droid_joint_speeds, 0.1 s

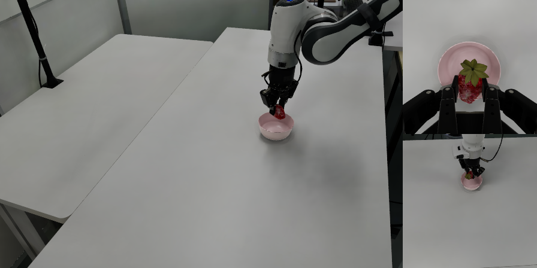R joints 11 7 2 -119 -3 129 48, 562 124 95, 3 -1 -100, -54 -84 -1, 36. Camera 353 1021 727, 38 -68 -62, -90 -44 -6

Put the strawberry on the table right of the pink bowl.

[0.02, 0.01, -0.02, -0.01, 0.00, 0.02, 0.02, 1.00]
